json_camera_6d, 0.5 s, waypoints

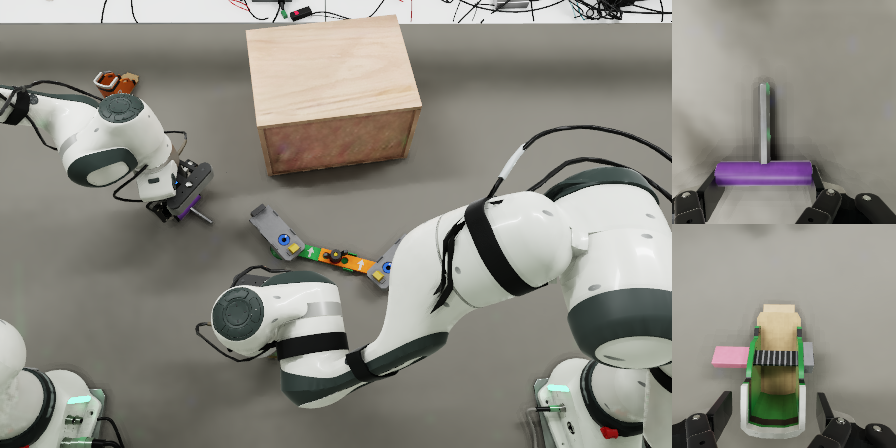R -128 233 952, -1 34 94, 99 12 -4, 74. L -349 -42 1125, 4 44 90, -54 76 -35, 72. Camera 1028, 2 -40 -92
{"right": {"position": [-0.128, 0.233, 0.952], "rotation": [0.121, -0.935, 0.334, 0.993, 0.115, -0.035], "gripper": 0.074}, "left": {"position": [-0.349, -0.042, 1.125], "rotation": [0.839, 0.476, -0.266, -0.544, 0.762, -0.351], "gripper": 0.072}}

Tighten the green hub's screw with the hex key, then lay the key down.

{"right": {"position": [-0.127, 0.232, 0.951], "rotation": [0.121, -0.935, 0.333, 0.993, 0.116, -0.035], "gripper": 0.034}, "left": {"position": [-0.351, -0.043, 1.124], "rotation": [0.838, 0.478, -0.262, -0.544, 0.761, -0.352], "gripper": 0.038}}
